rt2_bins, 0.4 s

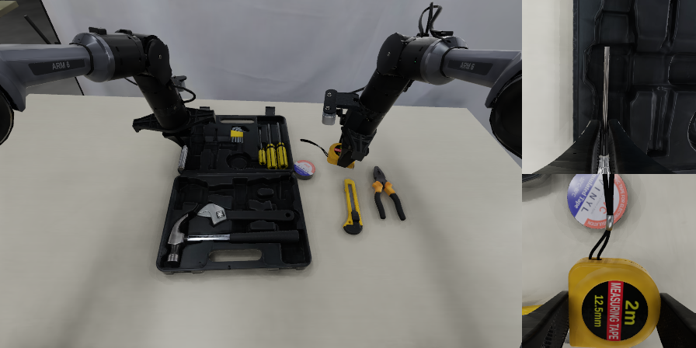R 438 -226 77, 6 13 -99, 97 -25 2, 56. L 462 130 70, 18 -10 -98, 8 -99 12, 4. Camera 17 -23 472, 66 -3 -75, 0 -100 4

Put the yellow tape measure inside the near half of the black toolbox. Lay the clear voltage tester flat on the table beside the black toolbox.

0 110 160 128 126 132 138 215 112 156 116 140 129 128 255
